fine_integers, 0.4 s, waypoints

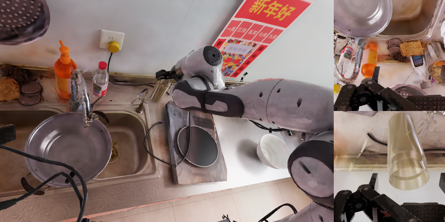R 690 -172 172, 43 1 -90, -1 100 0, 87. L 352 373 401, 50 1 -86, -3 100 0, 88. Camera 158 195 828, 45 -40 -80, -20 -92 35
68951,-17184,17199,-70,26976,74,8738,35230,37288,40107,-343,26157,48,8780

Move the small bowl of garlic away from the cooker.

68118,-24827,20871,-304,28140,-1809,4410,35230,37287,40107,-343,26157,48,8780
